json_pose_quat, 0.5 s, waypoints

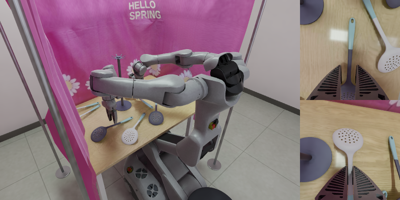R 661 -50 47, 31 -15 -94, 5 -98 18, 14. L 511 271 69, -5 0 -100, -99 -13 5, 43. Camera -391 696 897, 63 -53 -57, -64 -77 0
{"right": {"position": [0.661, -0.050, 0.047], "rotation": [0.083, 0.983, 0.038, 0.156], "gripper": 0.014}, "left": {"position": [0.511, 0.271, 0.069], "rotation": [0.015, 0.752, -0.659, -0.018], "gripper": 0.043}}

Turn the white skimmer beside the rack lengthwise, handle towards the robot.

{"right": {"position": [0.669, -0.044, 0.039], "rotation": [0.082, 0.983, 0.014, 0.162], "gripper": 0.000}, "left": {"position": [0.506, 0.276, 0.073], "rotation": [0.022, 0.737, -0.675, -0.032], "gripper": 0.045}}
